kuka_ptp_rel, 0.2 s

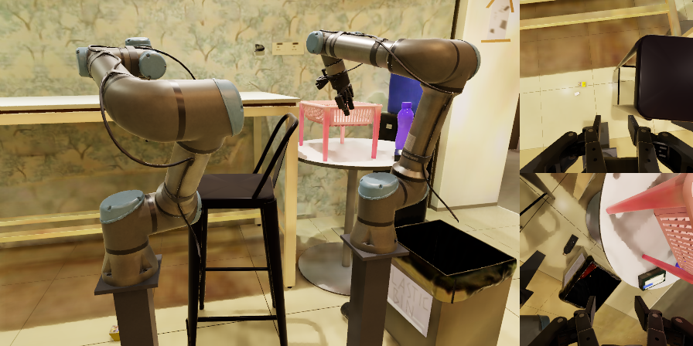R joints -69 -76 -92 -108 66 -20, 422 -483 1024, 7 -41 -91, 67 -65 35, 58. L joints -70 -47 -117 -94 84 26, 285 315 964, 25 -5 -97, -11 -99 3, 42. Camera -903 191 1160, 94 -20 -28, -21 -98 -1

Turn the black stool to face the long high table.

R: PTP_REL {A1 6.99, A2 -4.86, A3 8.40, A4 -10.01, A5 1.15, A6 22.17}
R: GRIP(56.1)
L: PTP_REL {A1 -7.96, A2 -0.15, A3 -1.73, A4 -0.89, A5 1.75, A6 -6.11}
L: GRIP(30.2)
